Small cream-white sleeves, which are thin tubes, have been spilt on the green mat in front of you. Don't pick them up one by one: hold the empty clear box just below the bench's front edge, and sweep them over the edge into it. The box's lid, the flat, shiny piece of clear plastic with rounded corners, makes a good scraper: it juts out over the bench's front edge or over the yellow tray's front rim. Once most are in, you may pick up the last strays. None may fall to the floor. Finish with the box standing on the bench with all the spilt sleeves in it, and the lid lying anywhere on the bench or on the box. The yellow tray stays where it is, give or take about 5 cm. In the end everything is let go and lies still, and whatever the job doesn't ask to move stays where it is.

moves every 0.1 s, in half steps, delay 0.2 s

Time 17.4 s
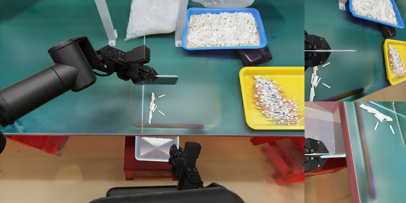C570 R518733282486577562598522495005e574647181 L499689339564576511499514401005e408611270

L496502470
L498502466
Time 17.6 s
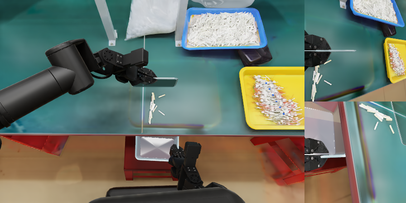C570 R518733283486577563598521496005e576647183 L498689337564576511500514401005e406611268

L496502470
Re516500510 L496502470
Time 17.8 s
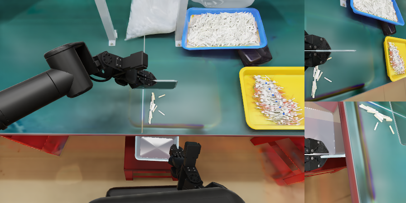C570 R518733283486577563598521496005e576647183 L498689334564576511500514401005e403610267

Re517500512 L498502468
L499502467
